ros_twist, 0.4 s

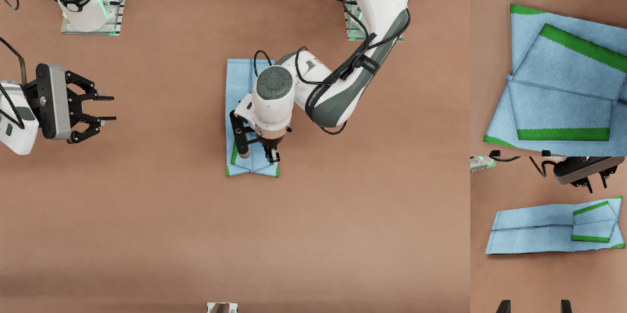R 554 -244 390, -36 58 -73, 92 10 -37, 39. L 540 116 117, 3 4 -100, -98 -21 -4, 33. Camera 873 28 1040, -32 -1 -95, -2 100 0

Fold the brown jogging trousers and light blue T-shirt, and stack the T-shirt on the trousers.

right_twist: {linear: {x: 0.001, y: 0.000, z: 0.000}, angular: {x: 0.00, y: 0.00, z: 0.00}}
right_gripper: {position: 0.038}
left_twist: {linear: {x: 0.034, y: 0.012, z: -0.016}, angular: {x: -0.04, y: 0.02, z: -0.32}}
left_gripper: {position: 0.032}
